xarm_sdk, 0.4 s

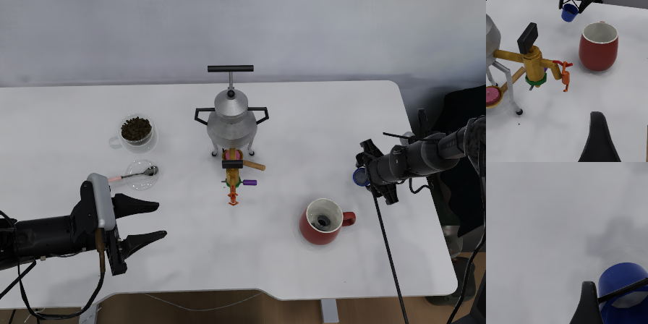R 387 -310 81, 36 1 -93, -88 -34 -34, 51. L 222 133 260, 28 -86 -42, -95 -31 0, 43. Camera -1 0 850, 49 -2 -87, -4 -100 1
right.set_servo_cartesian([386.6, -310.3, 80.6, -159.7, -6.4, -71.3])
right.set_gripper_position(435)
left.set_servo_cartesian([221.8, 133.3, 260.2, 179.3, -65.2, -71.6])
left.set_gripper_position(366)

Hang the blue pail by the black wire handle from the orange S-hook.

right.set_servo_cartesian([386.8, -268.3, 96.3, -153.7, -15.4, -54.4])
right.set_gripper_position(89)
left.set_servo_cartesian([222.0, 133.3, 260.2, 179.3, -65.1, -71.4])
left.set_gripper_position(369)
